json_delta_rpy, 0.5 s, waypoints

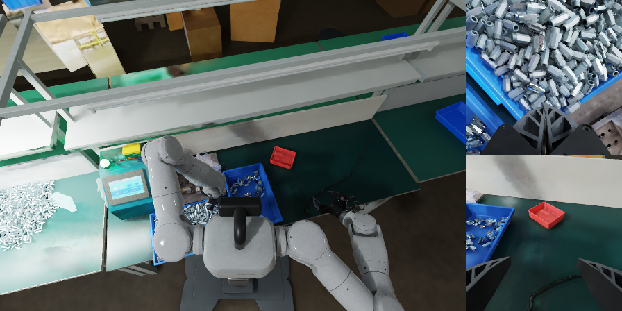R 262 -407 221, 76 33 -56, 39 -92 -1, 80. L 277 126 95, 2 7 -100, 33 94 7, 0. Camera -166 8 1314, 52 2 -85, 1 -100 -1

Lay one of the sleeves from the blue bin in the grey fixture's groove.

{"left": {"position": {"x": -32.3, "y": -0.7, "z": -4.0}, "rotation": {"roll": -9.2, "pitch": 5.0, "yaw": 27.6}}}
